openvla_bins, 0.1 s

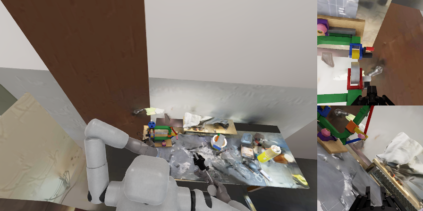R 299 399 1123, -33 -69 64, 71 -63 -32, 19. L -82 257 1061, -16 -2 99, -98 11 -16, 0. Camera 1193, 2 -65 -76

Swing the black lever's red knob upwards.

150 126 127 137 150 116 67 128 128 128 128 128 128 0
